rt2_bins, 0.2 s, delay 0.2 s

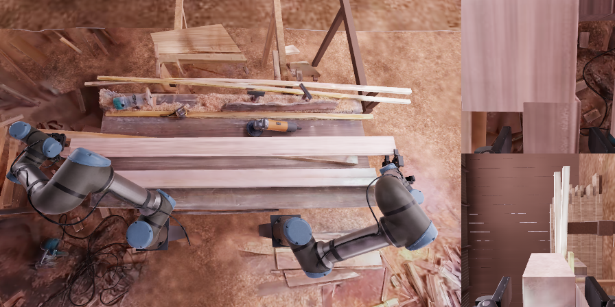R 402 -953 77, 99 -14 0, 0 0 -100, 73. L 433 830 87, 0 1 -100, -100 1 0, 74. Camera 9 -29 1357, 30 -3 -95, -2 -100 2

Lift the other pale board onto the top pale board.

0 132 128 128 128 128 128 44 128 128 124 128 128 128 37
